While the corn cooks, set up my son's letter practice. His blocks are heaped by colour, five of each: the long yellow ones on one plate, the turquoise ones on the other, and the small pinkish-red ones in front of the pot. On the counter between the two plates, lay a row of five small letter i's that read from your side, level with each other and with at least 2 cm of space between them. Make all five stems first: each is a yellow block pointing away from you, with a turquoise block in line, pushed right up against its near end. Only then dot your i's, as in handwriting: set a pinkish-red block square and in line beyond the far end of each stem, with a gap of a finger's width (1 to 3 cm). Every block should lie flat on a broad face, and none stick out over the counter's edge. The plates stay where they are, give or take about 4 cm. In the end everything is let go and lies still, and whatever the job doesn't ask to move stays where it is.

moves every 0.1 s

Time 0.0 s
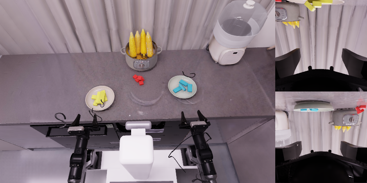C556 R566698348493503600400498493086 L421695342500496600400504500086

R501494503495501502480 L503499503495501502474
R503487507489502503480 L505498506490503503473
R505477517481505506489 L508495513481505507485
R508470525475507508500 L509489519476506510500
R511471536472510509500 L508488525473505513500
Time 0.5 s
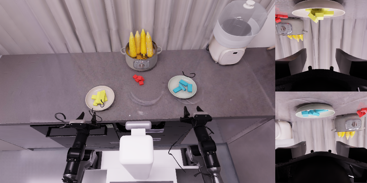C556 R567691353497525597400492499066 L423696346504520598400498504060

R512475542471512509500 L507489528473504514500
R514484550471514508500 L505492533473502517500
R516491554471516507500 L504494537473501518500
R519500558471518505500 L502495542475497520500
R520507559472519504500 L501496545477496521500
